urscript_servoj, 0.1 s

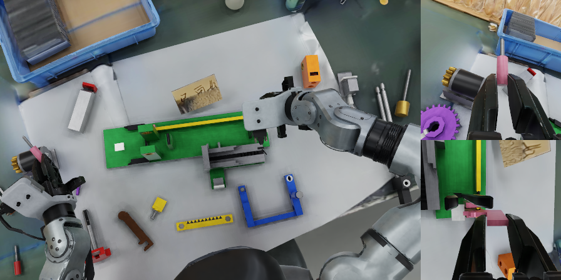R joints -100 -81 94 -19 45 31 30, 310 -154 101, 36 29 -89, 93 -15 33, 20. L joints -4 82 -17 -27 -91 -17 39, 327 270 129, 93 18 -31, 26 -93 24, 11. Camera 155 4 824, 17 -5 -98, -30 -95 0
servoj([-1.7382, -1.4132, 1.6348, -0.3232, 0.7837, 0.5327, 0.5311]) # right
rq_move(194) # right
servoj([-0.0699, 1.4272, -0.2985, -0.4758, -1.5857, -0.3020, 0.6775]) # left
rq_move(221) # left

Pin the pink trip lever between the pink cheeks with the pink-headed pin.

rq_move(255) # right
servoj([-0.1230, 1.4087, -0.3254, -0.4569, -1.5461, -0.2736, 0.6237]) # left
rq_move(255) # left
